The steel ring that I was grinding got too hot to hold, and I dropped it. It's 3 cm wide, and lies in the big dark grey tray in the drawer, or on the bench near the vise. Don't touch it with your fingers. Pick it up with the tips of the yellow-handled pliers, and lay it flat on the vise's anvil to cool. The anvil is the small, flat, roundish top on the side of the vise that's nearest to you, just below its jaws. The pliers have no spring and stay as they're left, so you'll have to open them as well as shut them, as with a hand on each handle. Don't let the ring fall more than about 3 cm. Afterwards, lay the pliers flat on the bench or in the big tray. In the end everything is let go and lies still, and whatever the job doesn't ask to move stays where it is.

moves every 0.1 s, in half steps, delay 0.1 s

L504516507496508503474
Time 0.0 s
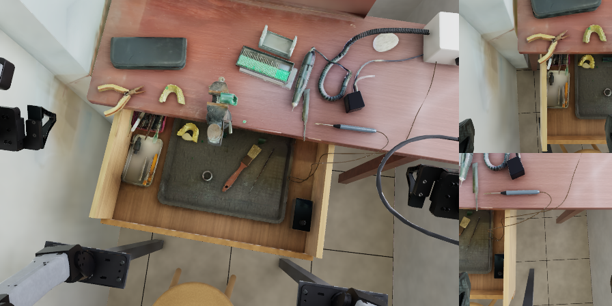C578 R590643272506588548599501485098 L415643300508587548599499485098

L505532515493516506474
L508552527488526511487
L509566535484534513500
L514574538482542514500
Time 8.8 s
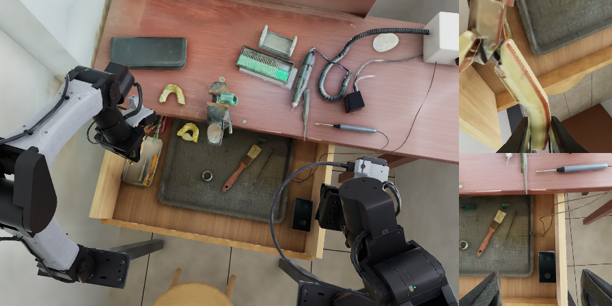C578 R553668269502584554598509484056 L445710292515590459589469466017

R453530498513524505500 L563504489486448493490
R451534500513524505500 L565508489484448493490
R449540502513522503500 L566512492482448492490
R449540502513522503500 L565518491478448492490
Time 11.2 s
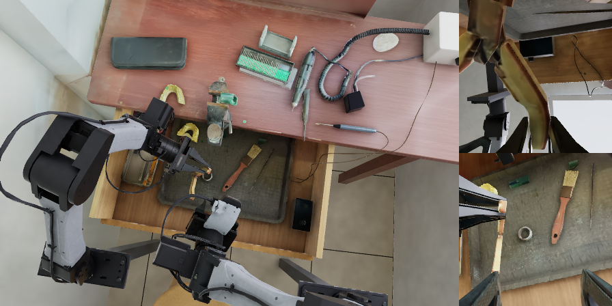C578 R494713264508573568591522465056 L489726288584538462542496591016

R471504518513506505500 L517484515467486497490
R473500520513504505500 L518484517473488495490
R476498521511504506500 L518484519477490497490
R480498521511504504500 L515486515479492496490
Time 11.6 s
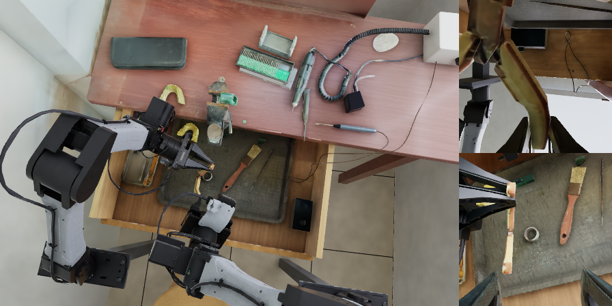C578 R490717265509571570590525464056 L491725290588532464535511593016

R482496522511504504500 L515490515483494495490
R482498522511504504500 L516490519485494497490
R484498524511504504500 L519490521487494497490
R486496521511504504500 L519490521491496496490
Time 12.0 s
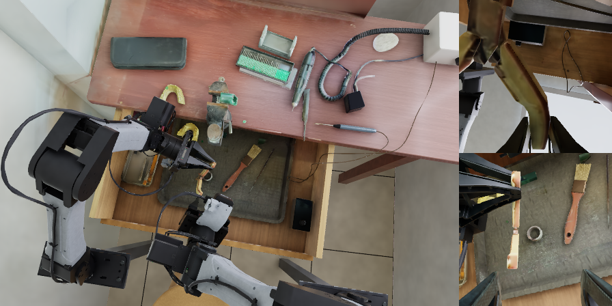C578 R489718266508571570590526464056 L492725291588530464532518593016

R490490520511504502500 L514490518495498495490
R492486518511504502500 L511490516
R492486518511504502500 L512486518503500493490
R492486518509504502500 L512486518505500493490
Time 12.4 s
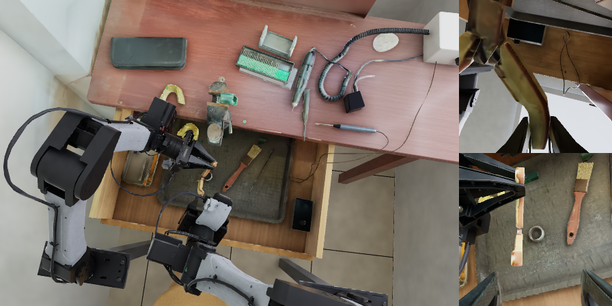C578 R489719267508570571589526464056 L493725291589529464530523593016

R492486518509504502500 L512486518505500493490
R493488514507502503500 L511488516505500493490
R496494509 L508490511
R499498504 L503496505
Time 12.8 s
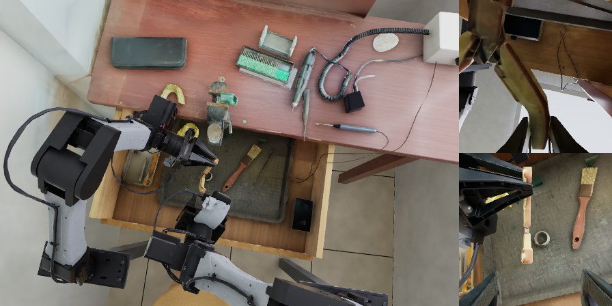C578 R488718269508568573589529464056 L494724293590527465530521593016

hold
hold
hold
hold
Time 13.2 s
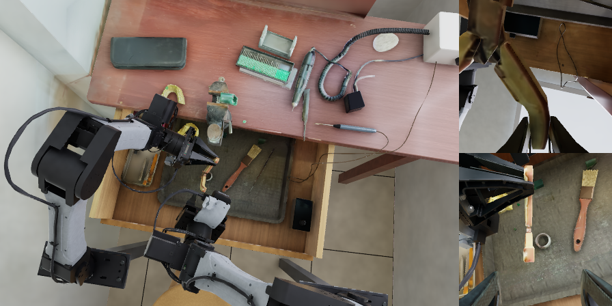C578 R488717269508568573588529463056 L494724293590527465531521593016

R493510508505502497500
R489520517511504496500
R490528522513504493500
R497524523511504494500
R499516523509502494500
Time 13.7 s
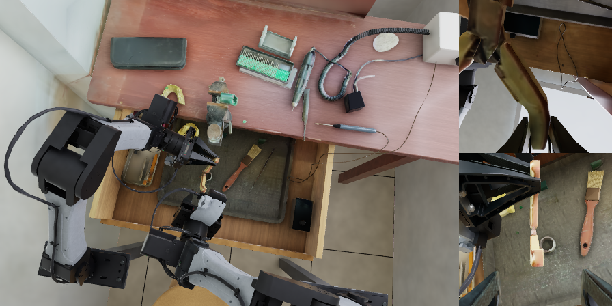C578 R485722272511564576588529463056 L494724293590527465531521593016

R499508516507502496500
R502506512
R502508512
R503510514
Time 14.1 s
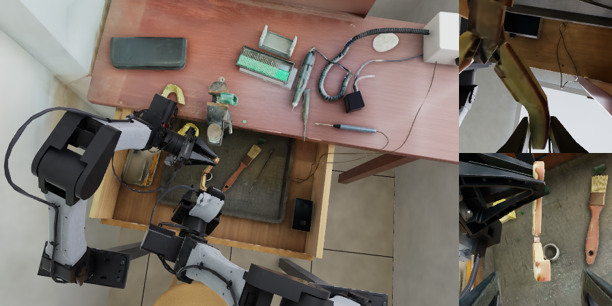C578 R485723274512561578588530463056 L494724293590527465531520593016

R505512513
R502512512
R502510508
R501506504
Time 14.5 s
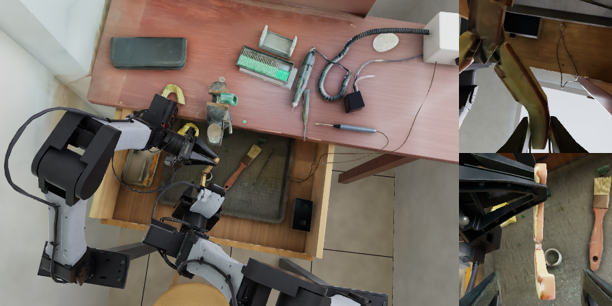C578 R485725277512561579588530463056 L494724293590527465531520593016

hold
hold
hold
R504502497500500498460
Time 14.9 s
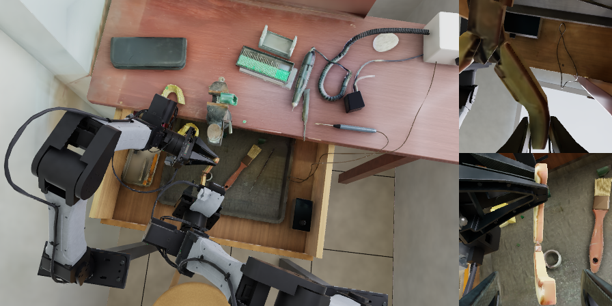C578 R485725277512561579588529464056 L494724293590527465531520593016

R505504497500500498460
R505504497500500498466
R505504497500500498483
R502502498500498500492
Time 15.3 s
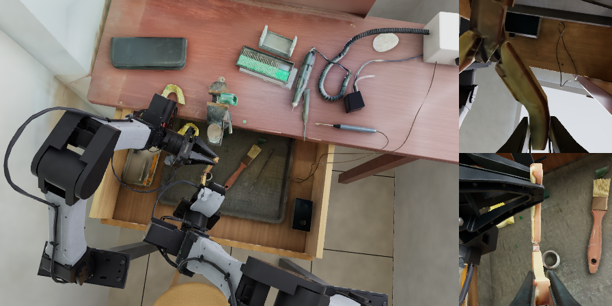C578 R486725277513561579588529463009 L494724293590526465531520593017

R501502496500498500492
R508512490499500496492 L508510490498504500490
R511520483497502495492 L513518483498506498490
R513518485497504495492 L513518483
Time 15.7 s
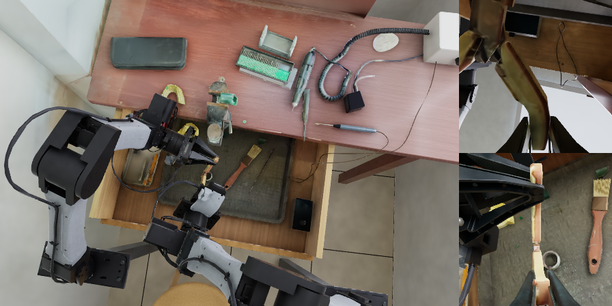C578 R486726277513560579588529463009 L494724293590526464531520593017

R513522483497504495492 L510520480498506498490
R509522486497504495492 L508520482496504499490
R507522486497504495492 L508522482497504496490
R506516489 L505516487
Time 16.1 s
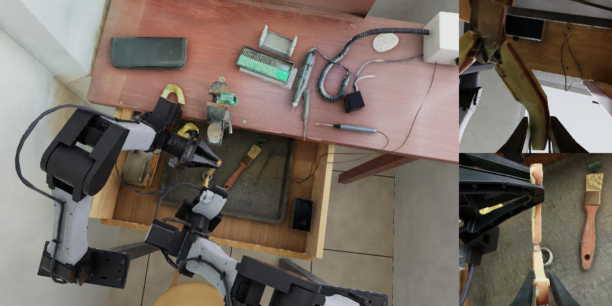C578 R488729276516561578588527461009 L496727291589524462534519592016

R500518490 L500520488494502501490
R496524491 L496526489493502504490
R496528491 L496532489493502504490
R496534491493502497492 L494536491492502502490
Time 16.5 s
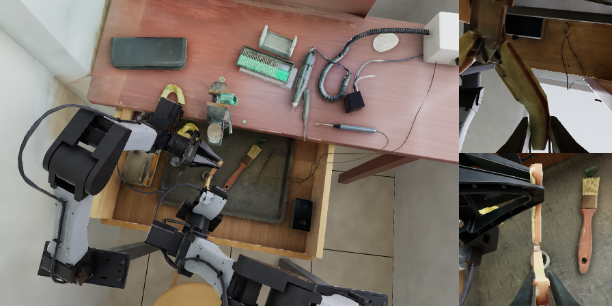C578 R488729276518559579588526460009 L497727292590523462535516592016

R496532489492502500492 L494536489490502502490
R495530487488500500492 L493536487489502504490
R500500500500500500492 L500500500500500500490
L500500500
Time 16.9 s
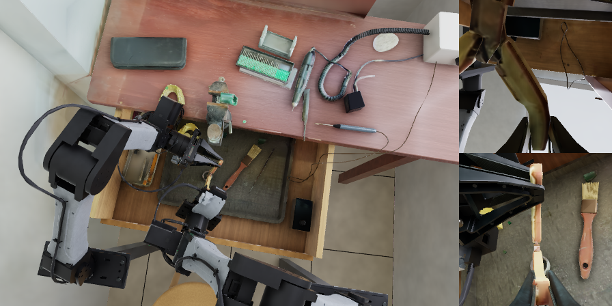C578 R488730277520556580588526460009 L497727292589524462536513592017

L497500496
R500502498 L497502496
R498494492 L496492493498500500527
R498486488 L495484487498500500527
R496476472 L484472473498500500520
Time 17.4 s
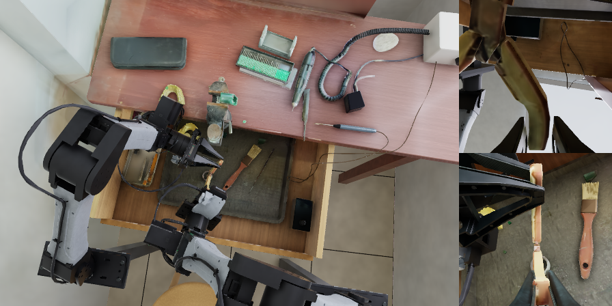C578 R489730277520557580588525460009 L497727292589524462536513592041

R489464457 L471460459
R478458443504500509492 L456450456
R469450441508502517492 L447450460505500497500
R468448454508506521492 L447458472511500494500
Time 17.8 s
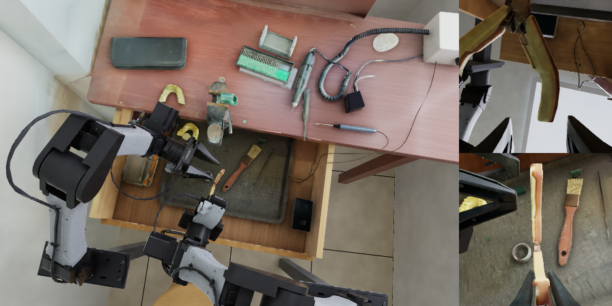C578 R490731269523558578591516461009 L493723285588524460536519591042

R471450467509506523492 L452468485514498491500
R475454487509506523492 L469476496559510471500
R481458496508506519492 L481480498599522455500
R484460499507504515492 L490482500629532443500
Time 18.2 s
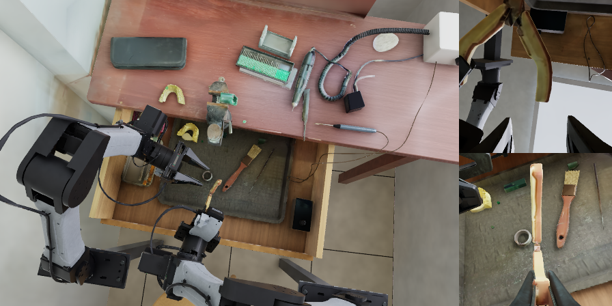C578 R488729263522558579590519460009 L487720282588524460541501591042

R482460500507504515492 L492482500642536436500
R484462499507502513492 L492484502647536433500
R484462501507502513492 L493484504653538431500
R486468501506500511492 L493484504653538431500
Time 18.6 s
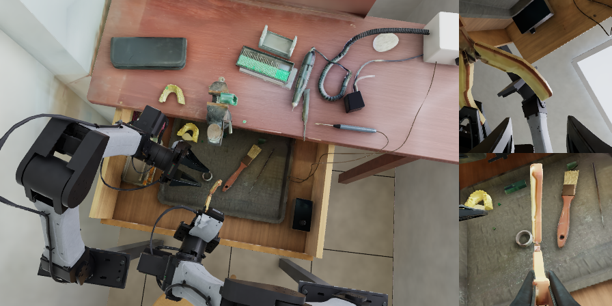C578 R487727263521558579589523460009 L487720282588524459546435560042

R490478502506500507492 L493484504655538429500
R496490503 L493484504657538429500
L493484504657538429500
L493484504655538429500
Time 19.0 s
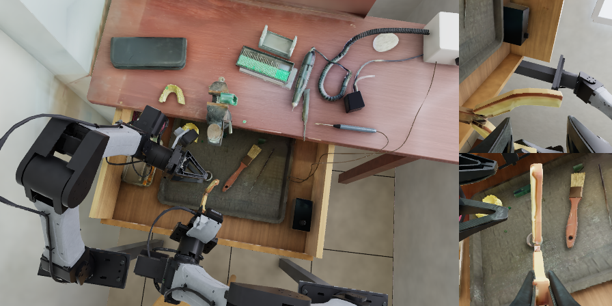C578 R486724263519557580588526460009 L487720282588524459523403491042

L492484502655538429500
L493484504657538429500
L493484504657538429500
R502500510495490495492 L486486513622520446500
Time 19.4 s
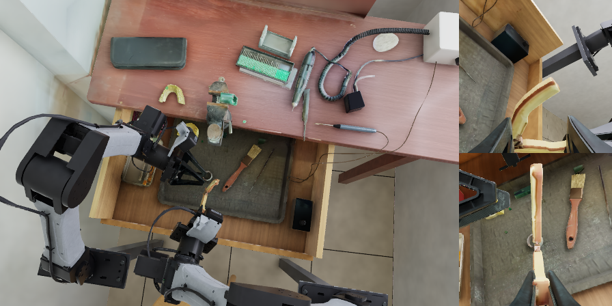C578 R486724264520556580588526460009 L487720282588525459485433427042

R504500520488480492492 L480490521584502462500
R512502528483470485492 L473490528552484475500
R523508530479466476492 L473488526529478484500
R524518519480470473492 L476486513505482493500
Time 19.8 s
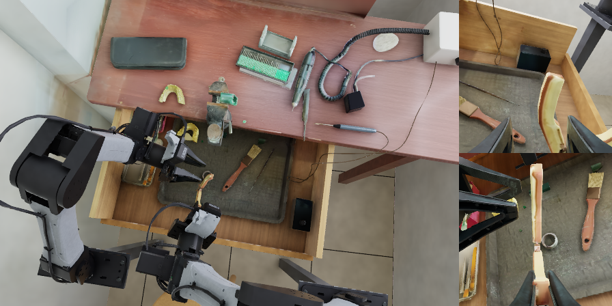C578 R483721267510558581590530467009 L485721286592524470476474406042

R520524510480470473492 L479488508495484497500
R516524507479472480492 L482488512499484496500
R517520511480474482492 L480490512501484496500
R514518509483478485492 L479496508495486497500
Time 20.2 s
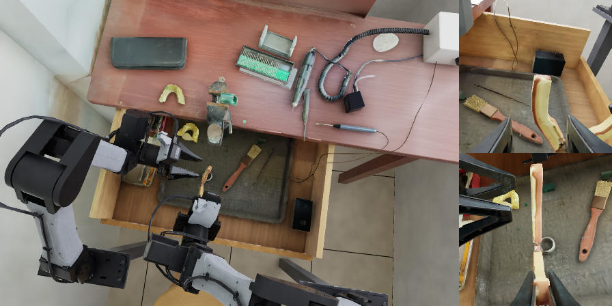C578 R485722270505562578595521477009 L483720289595521479483482403042

R512518508483478487492 L479500508496486499500
R512520508483478487492 L479506508498484498500
R513520505485480489492 L480510504496486499500
R511520502488486490492 L483514497488488502500
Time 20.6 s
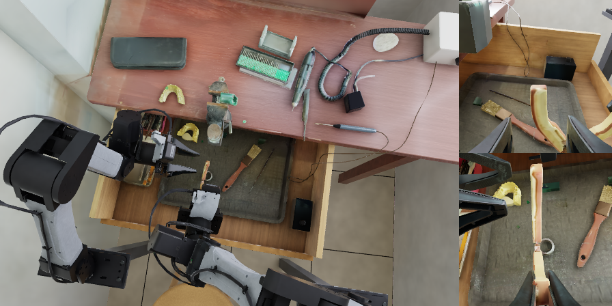C578 R485722273501566575598516485009 L482719292597518485487488402042

R509520496490490492492 L485512497487492505500
R509518494491494496492 L487508499491492504500
R509518496491496498492 L488506500495494503500
R509516496491496498492 L488506500496494503500
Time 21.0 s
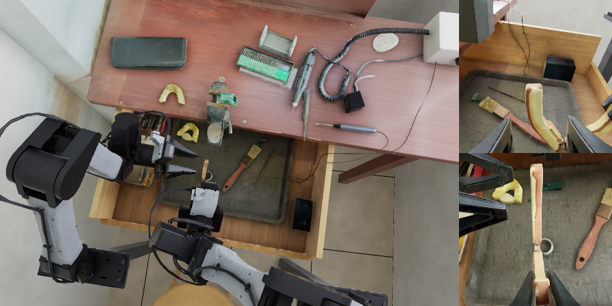C578 R486722273500567574598513488009 L482719291597518486489484402042

R507514496494498499492 L490506500498494502500
R505508497 L494504499
R502504498
hold
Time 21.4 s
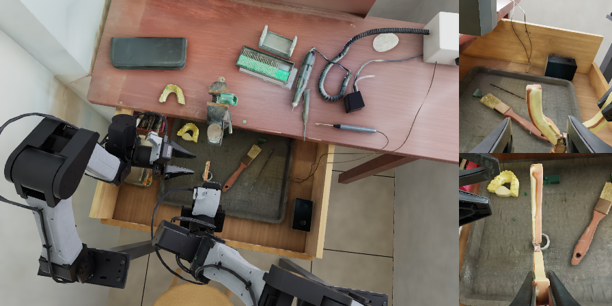C578 R487724273500569572599512489009 L480720291598518488491483402042

hold
hold
hold
hold
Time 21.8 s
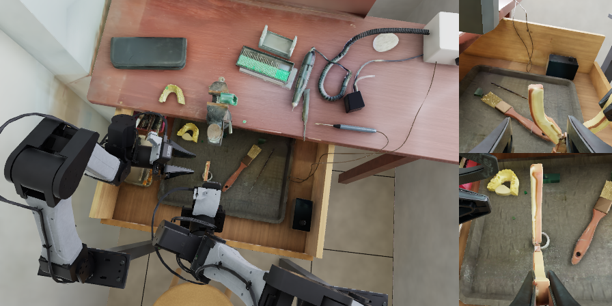C578 R487724272499570572599512489009 L480720291598519489492483402042

hold
L514504499
L526510499
L523514493
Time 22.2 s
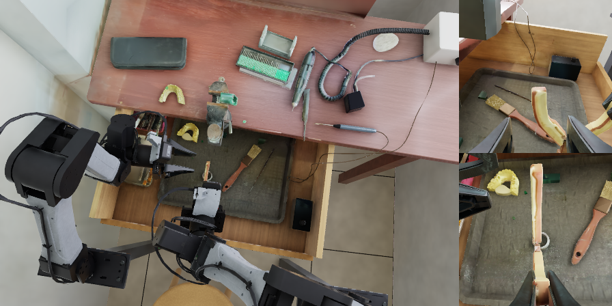C578 R487724272499570572599512489009 L481720293598518490493487401042

L528516488490502502500
L529510492494502501500
L531512490494502501500
L525508493494502501500
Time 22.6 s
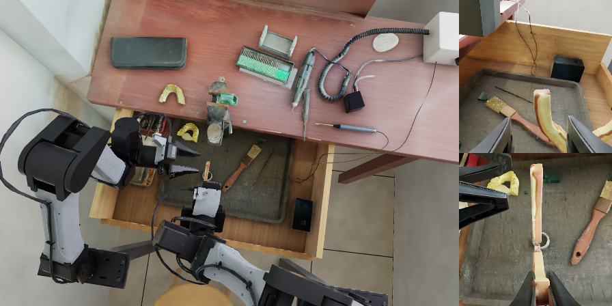C578 R487724272499570572599512489009 L483721292598517491493486401042

L523508495
L526506497
L528506498
L530504498
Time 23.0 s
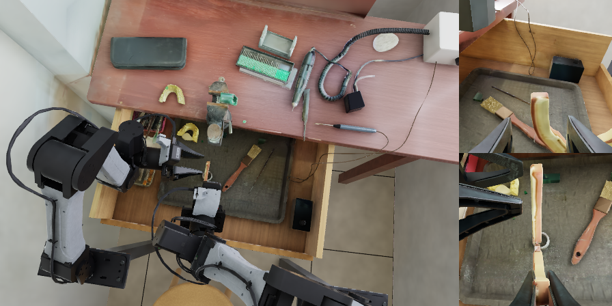C578 R487724272499570572599512489009 L486723291598518490493483402042

L525502501
L519502502
L515500505
L515498503
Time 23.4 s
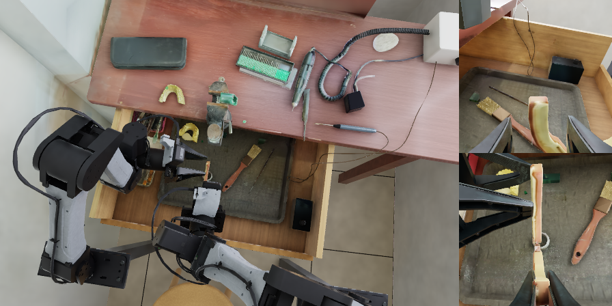C578 R487724272499570572599512489009 L487723291598518490493482402042

L515498503
L515498501
L511500502
L506500501
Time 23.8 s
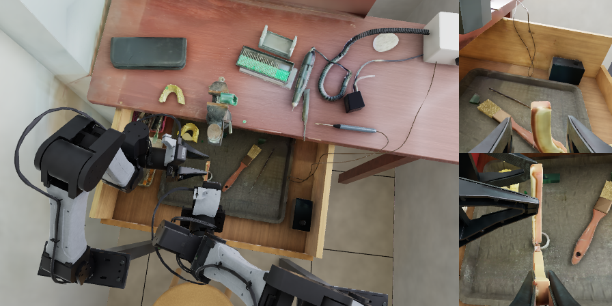C578 R487724272499570572599512489009 L489723291598518490493483402042

hold
hold
hold
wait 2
L500500498500500500460
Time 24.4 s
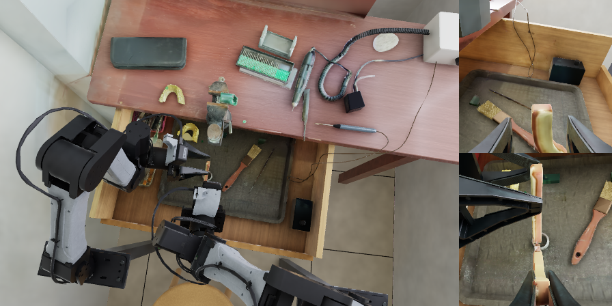C578 R487724272499570572599512489009 L489723291598518489492483402042

L502500498500500500460
L500500500500500500482
L500502500500498502484
R502506508 L502508510500498502484
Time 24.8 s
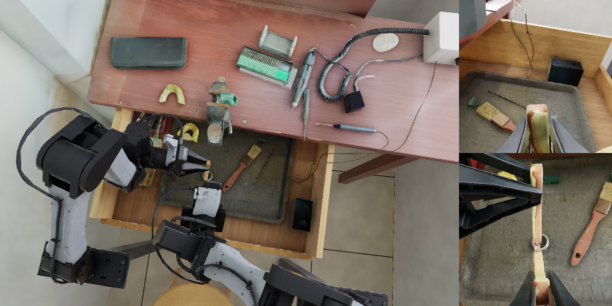C578 R487724273500569572599512489009 L489723291598517489491484402017

R503512516 L504512518500498500484
R505518523 L508518527
R505522525 L506522527
R500518518 L502520520
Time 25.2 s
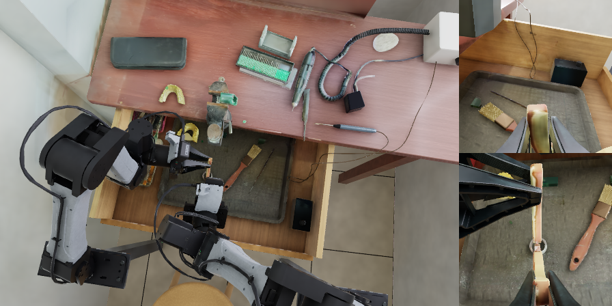C578 R489725276500570572599512489009 L491724294598517489492483402017

R497522513 L499522515
R494524511 L496524511
R494526509 L496528509
R493522506 L495522505
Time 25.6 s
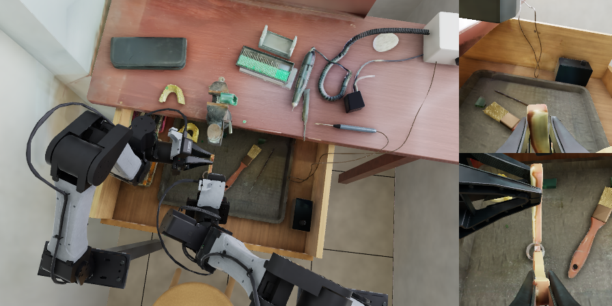C578 R489727277500570572599511489009 L492726295598516488491483402017

R491520504 L493522504
R489522504 L493522504
R489526504 L490526502
R489522504 L490522502
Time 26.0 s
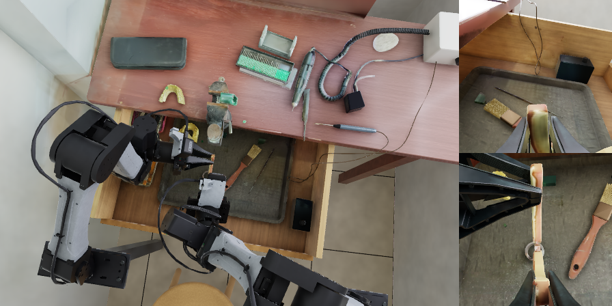C578 R489730278500570571599512489009 L492729296598517488491482402017

R491516504 L492516502
R491512504 L492510502
R491510504 L492510502
R491510504 L492510502
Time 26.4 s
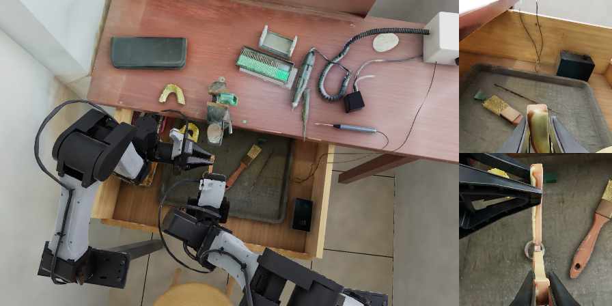C578 R489731278500570571599512489009 L492730296598517488491482402017

R491508506 L492510502
R493506506 L492506502
R493502506 L495502503
R495500505 L495500503
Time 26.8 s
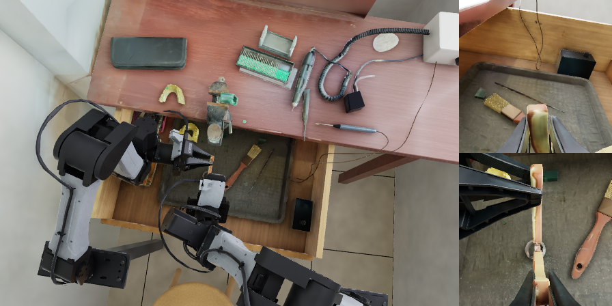C578 R489732278499570571599512489009 L491731296598517488491483402017

R496498503
hold
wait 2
R482492502503500504492 L497504496
R467488501506500507492 L497508495
